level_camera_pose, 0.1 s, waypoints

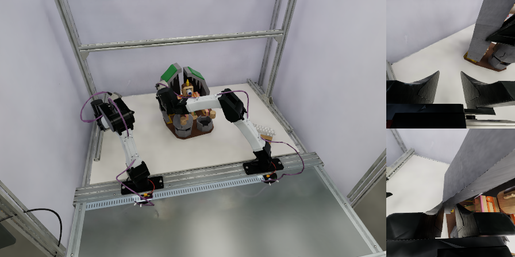R -171 825 1089, -37 27 89, 90 -13 42, 23. L -367 851 1056, 56 9 83, 83 0 -56, 56. Camera 999, 0 69 73, 100 0 0
R457706522463527589590487542023 L408713514556509583583500444056

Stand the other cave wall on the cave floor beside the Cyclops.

R458707524465524591592491538000 L408713514555509583583499444056
